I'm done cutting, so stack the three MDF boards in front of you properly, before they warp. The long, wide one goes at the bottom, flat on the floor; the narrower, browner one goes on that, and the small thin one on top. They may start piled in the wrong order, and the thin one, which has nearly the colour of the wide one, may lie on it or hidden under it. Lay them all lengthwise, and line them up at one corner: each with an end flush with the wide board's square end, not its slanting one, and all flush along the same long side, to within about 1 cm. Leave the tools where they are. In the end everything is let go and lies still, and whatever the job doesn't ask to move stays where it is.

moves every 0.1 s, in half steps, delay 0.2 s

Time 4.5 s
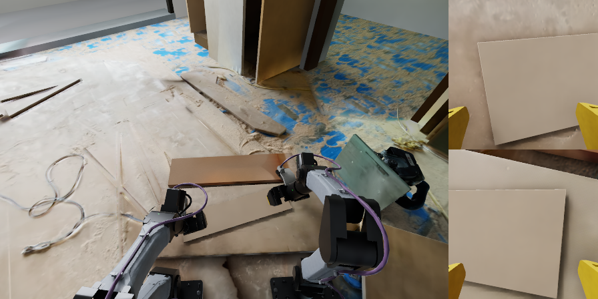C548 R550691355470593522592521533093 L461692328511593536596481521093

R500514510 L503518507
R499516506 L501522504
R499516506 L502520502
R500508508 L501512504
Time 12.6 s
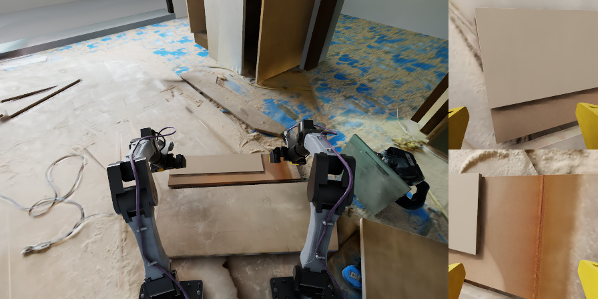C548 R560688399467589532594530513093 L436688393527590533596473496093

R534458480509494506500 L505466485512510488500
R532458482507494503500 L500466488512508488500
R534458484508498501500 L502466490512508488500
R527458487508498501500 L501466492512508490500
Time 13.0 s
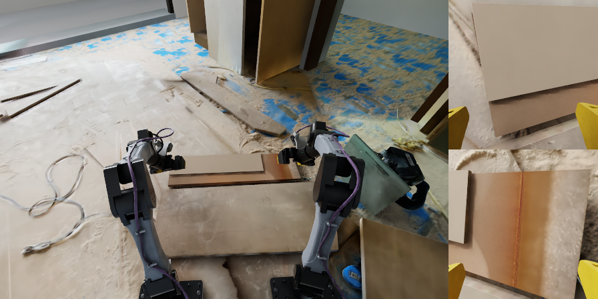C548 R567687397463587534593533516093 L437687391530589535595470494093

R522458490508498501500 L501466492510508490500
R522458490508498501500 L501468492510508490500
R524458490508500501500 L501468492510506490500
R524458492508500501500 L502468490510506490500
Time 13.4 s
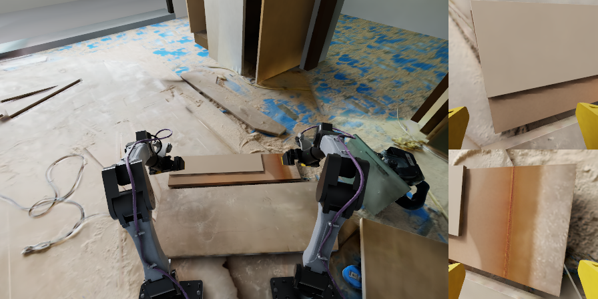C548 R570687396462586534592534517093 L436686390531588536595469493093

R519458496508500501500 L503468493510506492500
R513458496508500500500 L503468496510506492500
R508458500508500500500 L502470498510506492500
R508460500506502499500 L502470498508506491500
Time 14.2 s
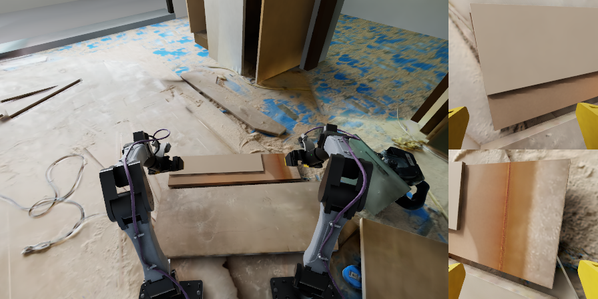C548 R573686394460585533592536518093 L436684390534586538594467490093

R504480503 L505500495
L503506494
R500506500 L501506494
R500506500 L501506496
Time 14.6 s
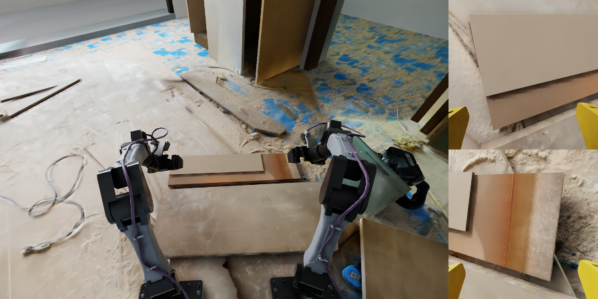C548 R574680395461584537592535518093 L437681390536584540593466488093

R500506500 L500504498
R500506502 L500504498
R500506502
R502506502
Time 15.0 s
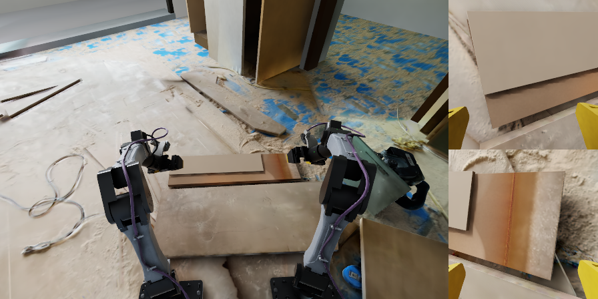C548 R574680394461584537592535518093 L437681389537584539593465488093

R502506502
R500506502
R500506502
R500506502
R500506500
R500506500
R500506500
R497530481 L499526482
R497550463 L499548465496500501500
R496556458 L499548463
R499538463503500496500 L492534478506500503500
R503512482511498494500 L485518493513500507500
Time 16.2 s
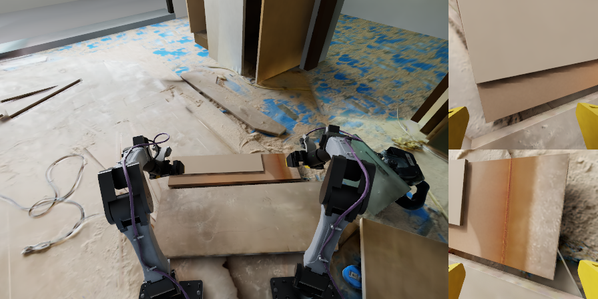C548 R573685392460585534592536517093 L438686385538585535592463490093

R503506486514498492500 L487514495515502507500
R505506487514498492500 L488510500515502507500
R503508493511498494500 L490508508515502507500
R502504498511498494500 L491504515515502507500
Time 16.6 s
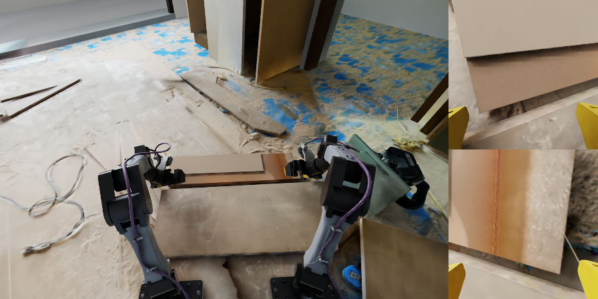C548 R572694385459586531591538515093 L439695378539586532592462492093

R502502502511498494500 L492502519513502507500
R500504500509498496500 L493504517511502506500
R498506500507498495500 L495508513509502504500
R496508499507498495500 L498516510507502503500
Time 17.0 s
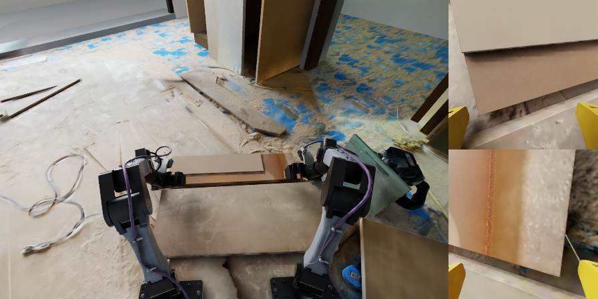C548 R572696385459586532591538515093 L439697378538586533592462491093

R496510499507498495500 L498516510507502503500
R496506497505498497500 L498512510507502503500
L496510509506502503500
R498500498 L496508509506502503500
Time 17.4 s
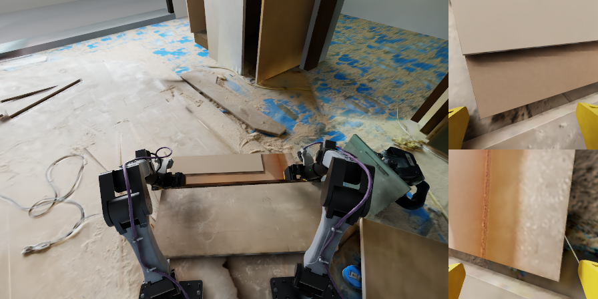C548 R572698385460585534592537516093 L439698378538586535592463490093

R496500497 L496508509
R496500497 L499508508
R499500496 L499508506
R499500496 L498508502
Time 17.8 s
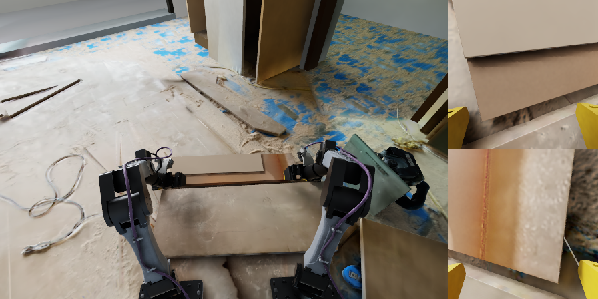C548 R572698385460585534592536516093 L438698379537585537593464490093

R499500496 L498506502
R499500496 L500506500
R499500496 L500506498
L500508498
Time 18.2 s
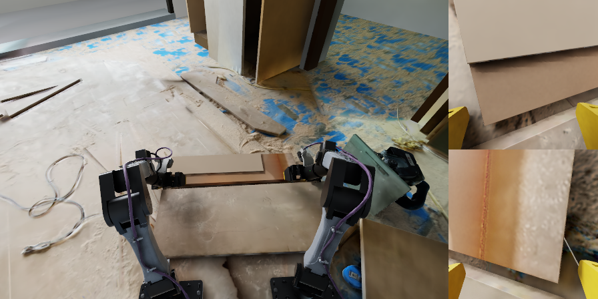C548 R572698385461585535592536517093 L438698380537585538593465488093

L500506498
L500504498
hold
hold
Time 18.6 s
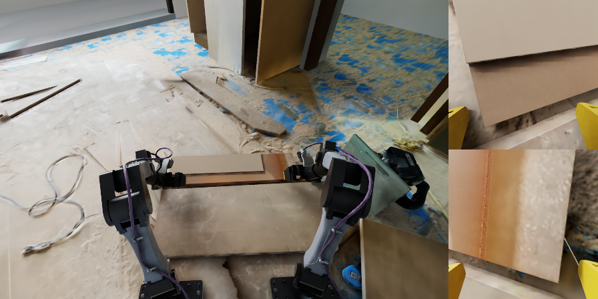C548 R572698385461585535592535517093 L438699380537585538593465488093

R494500497 L506502499
R488500498 L515502499
R482500499 L520502500
R478500500 L527502499
R470496496499500506500 L542500494497502493500
R463494493495500513500 L553496488494506487500
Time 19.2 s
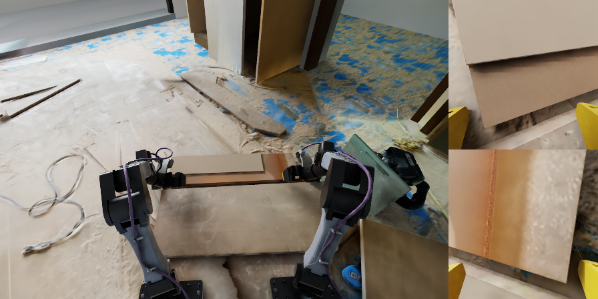C548 R570698384460585535592535519093 L438699380537585538593465488093

R453492489494496519500 L563494481492508480500
R439488486493494527500 L572490477491510474500
R424486481492490533500 L584488475490512468500
R411484477491488539500 L597484474491516462500
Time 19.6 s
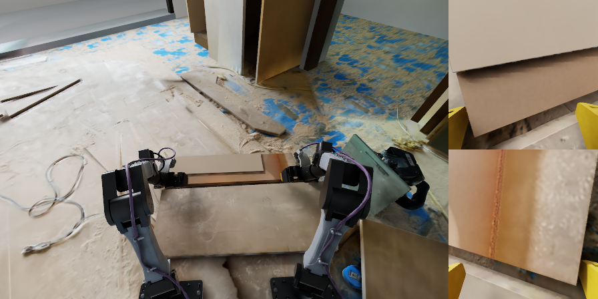C548 R569698384461585535592534520093 L440699381537585539593466486093

R410470481485488538500 L596472478485516462500
R411458485479488537500 L595458481480514464500
R413446487474488538500 L595446483475514463500
R413436496472488538500 L594436487473514462500
R414434504477488536500 L598432488472514464500
R413432506477490534500 L598430490472514464500
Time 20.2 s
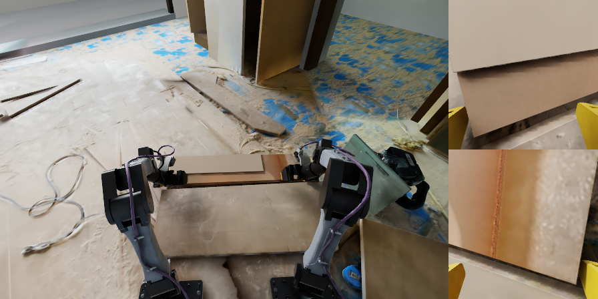C548 R568696383461587529592536516094 L440697381537586535593465488093

R413432506479490535500 L597428492474514467500
R413432506477490534500 L597426492474514467500
R413432506477490534500 L597424492474514467500
R414432504477492534500 L597422492474512467500
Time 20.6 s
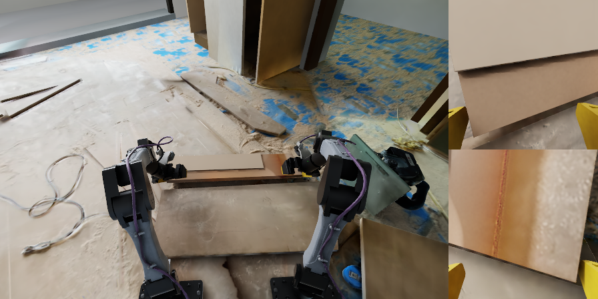C548 R568690385461590520592537512094 L440691383538589526592462493093

R412442489479492535500 L596432480478510467500
R411452475481492535500 L594440465480510466500
R411466456481494535500 L592452446482510466500
R410468446483494535500 L590454432482508466500
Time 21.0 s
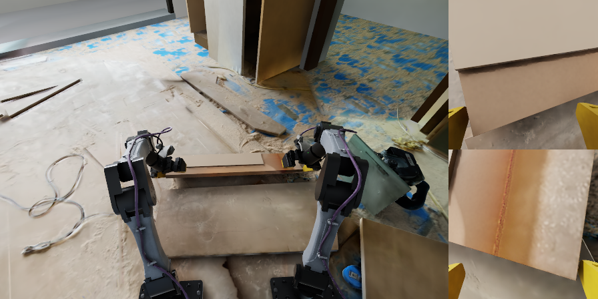C548 R568684387461591515592538510094 L440686385539590519592461495093

R410468436485494536500 L587454419482508464500
R410462430487496536500 L586448413482508464500
R408448438493496537500 L584434414487506463500
R411442444497496538500 L585428418491506464500
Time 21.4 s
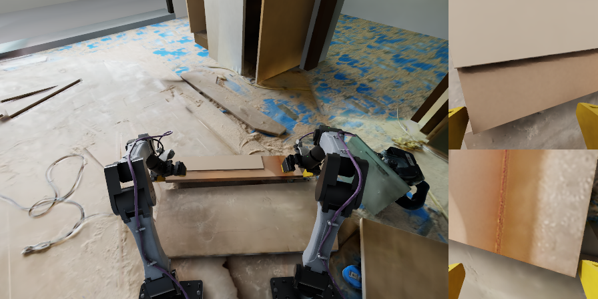C548 R568687381462592508592538508094 L439690380538591514593462497094

R412446447498498540500 L585430416491506462500
R412448447498498540500 L583432418489506461500
R413452445496498540500 L582434420489506461500
R412452447496496542500 L582436420489504461500
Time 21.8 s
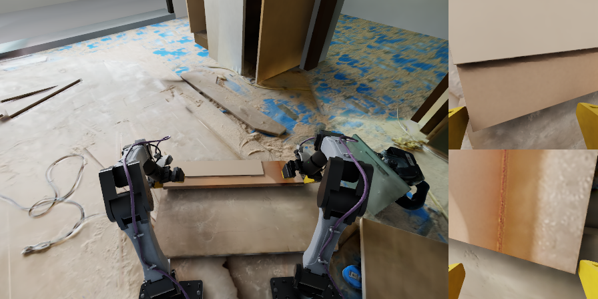C548 R567686373463593506593537506094 L438689372537592513593463498094

R413454445496496542500 L581436416489504461500
R413456443496496542500 L581438416489504461500
R414456441494498542500 L579438415487504461500
R414456441494498542500 L579440415487502461500
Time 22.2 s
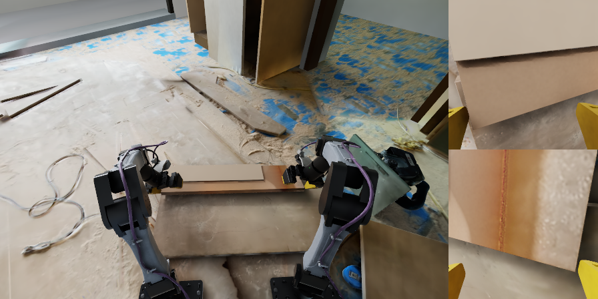C548 R566686366463593506593537505094 L438689365537592512593463499094

R424464439491498537500 L577438417489502461500
R460482443492502523500 L567442415488500465500
R477490449491502515500 L557450413486500467500
R485492450494502511500 L554458410482498468500
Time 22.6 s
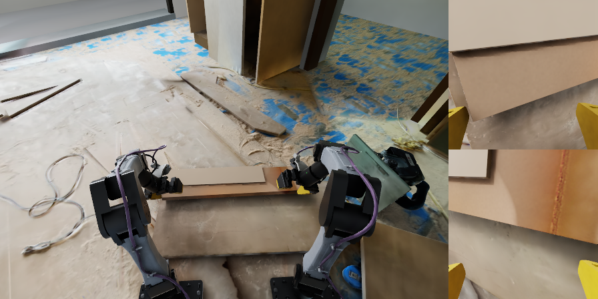C548 R556682358451587504587549507093 L440687359540591512591460498093

R492498456500504510500 L552468408485498471500
R496504455504504509500 L551478406489498471500
R499512463513504509500 L535486425502498480500
R503516474519502506500 L518488446515498487500
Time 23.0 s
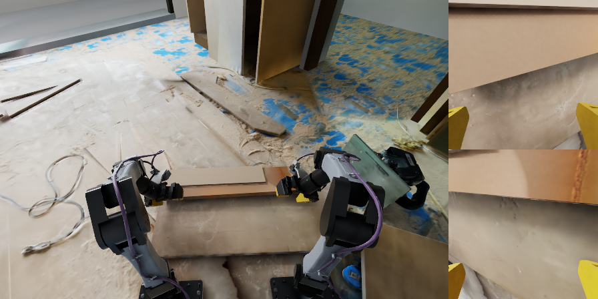C548 R554682349448586502586552505093 L444686349547588509588453499093

R504518480526502505500 L512492459522498492500
R505518485528502505500 L508496469525498495500
R507514485528502503500 L505492472527498497500
R509508485526502503500 L501490474527498497500
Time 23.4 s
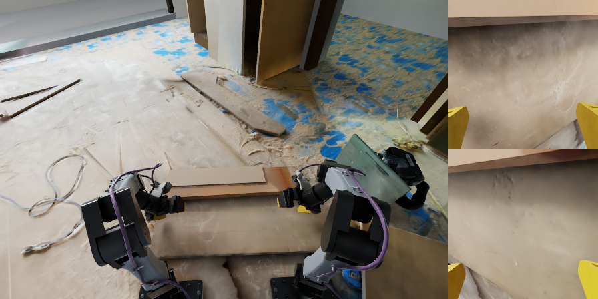C548 R554686341448585508585552507093 L446689338552585510585448499093

R510504481524502503500 L499486471527498499500
R510500480522502502500 L500484469524498501500
R508504481522500502500 L501488474524500501500
R507508487522500502500 L502492478522500500500
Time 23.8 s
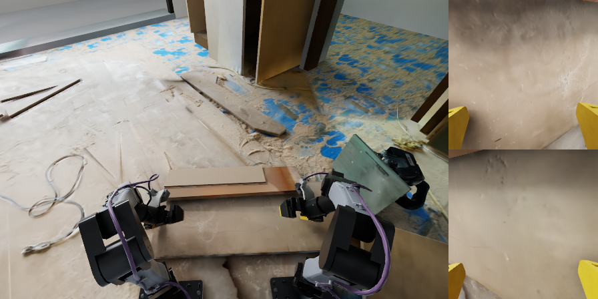C548 R556688335449584517586550510093 L445691332551584519586449496093

R505516495520500502500 L500502488522500500500
R506520503520500500500 L501508494522500500500
R532510526522500492500 L475502514522500510500
R557500545523502484500 L448500527519498518500
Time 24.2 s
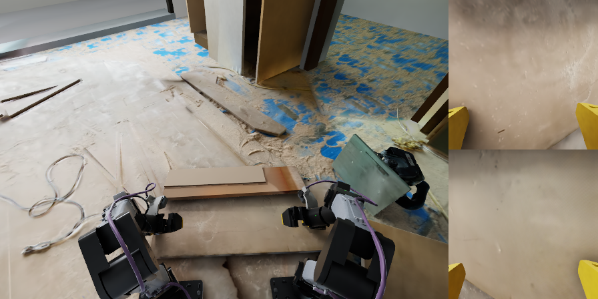C548 R557690331450584523587548512093 L445692328549583526587451493093

R573494557522502480500 L428498537517498526500
R566464572518500481500 L423468561515498527500
R559434587514500482500 L419438584516500532500
R543406596510500488500 L437404598513500527500
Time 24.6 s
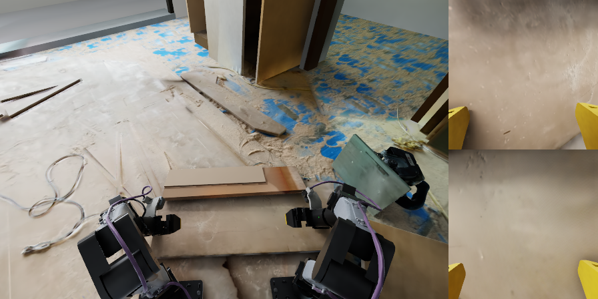C548 R561692333454584531589543515093 L443692329549581532587451491092

R522396588 L465384589506498513500
R505434550491504504500 L495418548
R499474518486506508500 L508458510489494494500
R497506493482508509500 L516490481483492491500
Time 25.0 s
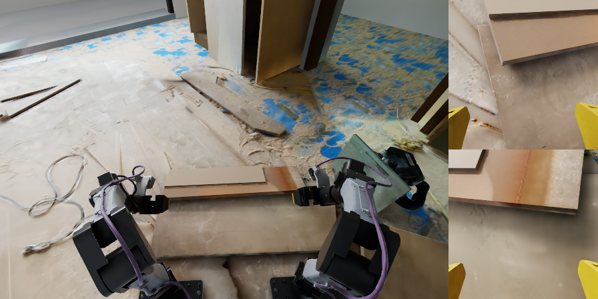C548 R569678349463584540593531522093 L430681345535584542594469484092

R499510494484508507500 L516494481485494491500
R502506500489506506500 L513492486489494494500
R504506503491506504500 L512492490491496494500
R503502505493504503500 L509490494493496497500
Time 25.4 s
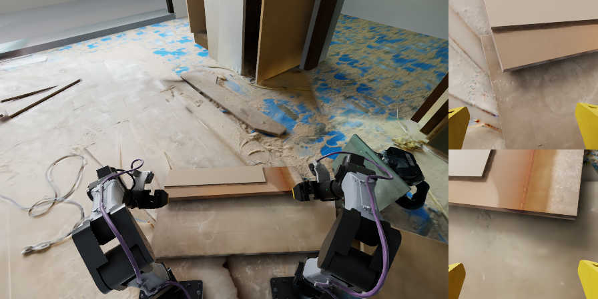C548 R569674350462584538592533520093 L430676347536584541593468486092

R503496505 L504490499
R503496505 L500490502
L498494502
L498496502
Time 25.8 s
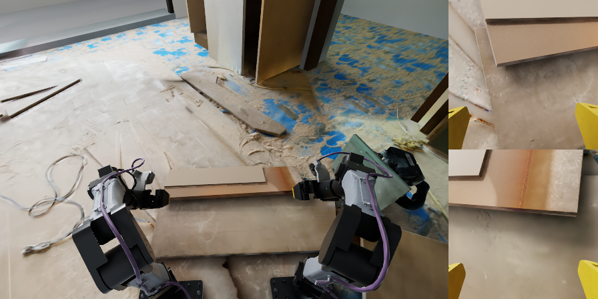C548 R569675351461585536592535517093 L431676346537585537593465489092

hold
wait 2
R503506529 L503504529
R503514558 L506512556
R506518574 L507518573
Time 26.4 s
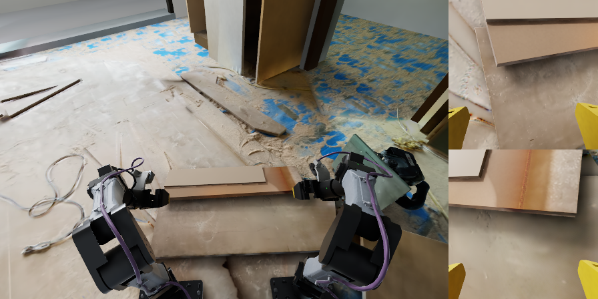C548 R569675351461585535592535517093 L431676346537585537593465489092

R510518585 L502526584
R515516592509502496500 L495526589506494503500
R515514592509502496500 L493522590507494503500
R513514594509502496500 L495524593507494503500
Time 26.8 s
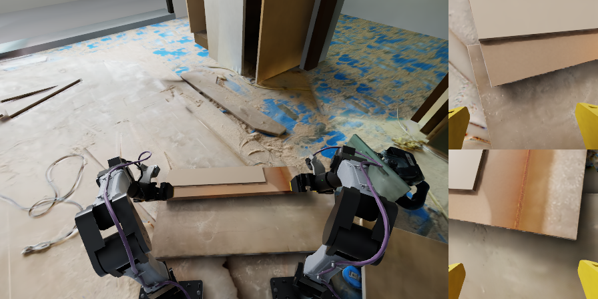C548 R569678359459586531591538517093 L434677353539586534592463488092

R512516596509502496500 L496524595506496503500
R513516592509502498500 L497524591506496503500
R513518592507502497500 L497526591506496503500
R513520592507502497500 L497528591506494501500
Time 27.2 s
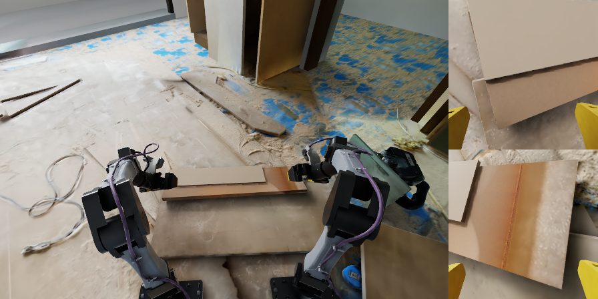C548 R570681374459586532591537518093 L435681367538586535592464489092

R510518587507500497500 L498528587506494501500
R507530571507500497500 L498538573506496501500
R504536554507502497500 L497546558506496503500
R504540544 L495548548506496503500
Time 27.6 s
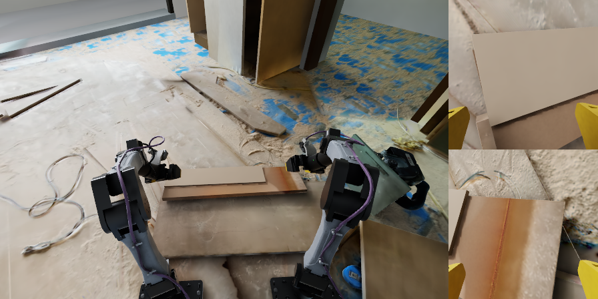C548 R571685387459585532591537518093 L436684380538586535593464489092

R505532538507502497500 L494540540506498503500
R504526533507500497500 L496534534507498503500
R503522527509500498500 L496530530507498503500
R502520523509500498500 L497530526507500503500
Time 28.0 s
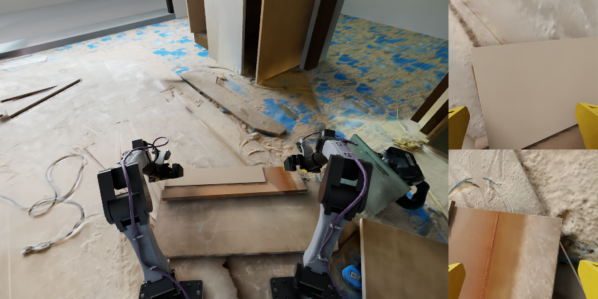C548 R571691391459586531591537517093 L436690384537586535593463491092

R500520520507500497500 L498532520
R499524514505500497500 L499536514
R498528510 L500536512
R497530507 L502540509
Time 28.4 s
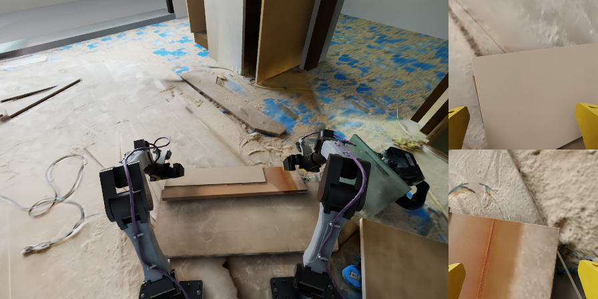C548 R571692393460585533592536518093 L437692386537586536593464490092

R497532504 L503542505
R498530502 L502542500
R500526502 L502538498
R500522502 L500534498
